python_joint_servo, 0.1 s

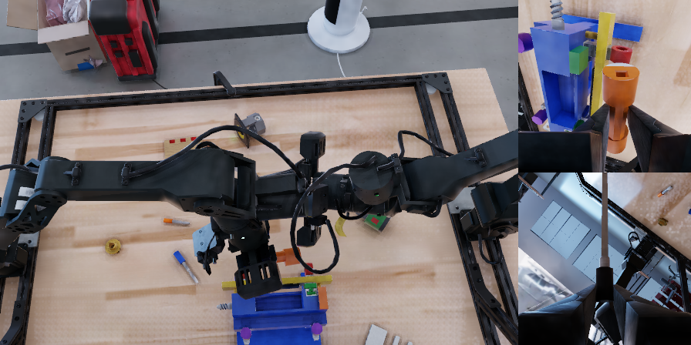R joints 3 80 38 26 20 -34, 41 -42 212, 30 92 -26, -78 8 -62, 16. L joints -5 128 127 -75 10 166, -70 -25 175, -19 -24 -95, 97 11 -22, 16. Camera -271 -10 904, 44 -3 -90, -8 -100 -1
right.servo_j([0.044, 1.394, 0.656, 0.461, 0.350, -0.602])
right.gripper.move(0.016)
left.servo_j([-0.086, 2.231, 2.220, -1.304, 0.172, 2.900])
left.gripper.move(0.016)

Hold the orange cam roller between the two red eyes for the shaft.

right.gripper.move(0.000)
left.servo_j([-0.104, 2.253, 2.240, -1.281, 0.177, 2.996])
left.gripper.move(0.000)
